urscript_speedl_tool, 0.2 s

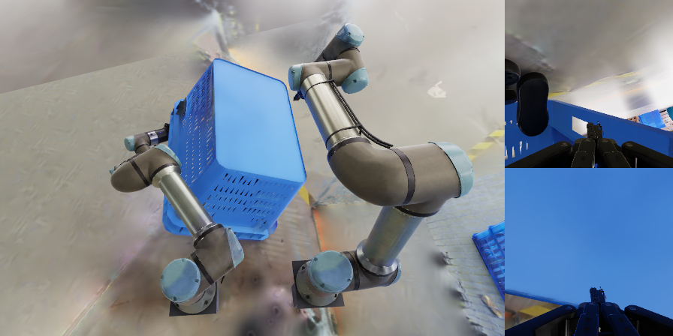R 168 778 794, -39 91 12, -29 -25 92, 1. L -419 1252 1022, 66 41 63, -56 -29 78, 1. Camera 1458, -1 85 52, 100 1 0

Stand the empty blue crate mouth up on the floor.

speedl(in_tool([0.000, 0.000, 0.000, 0.00, 0.00, 0.00]), a=5) # right
rq_move(255) # right
speedl(in_tool([-0.012, 0.003, 0.027, 0.04, -0.01, 0.02]), a=5) # left
rq_move(249) # left
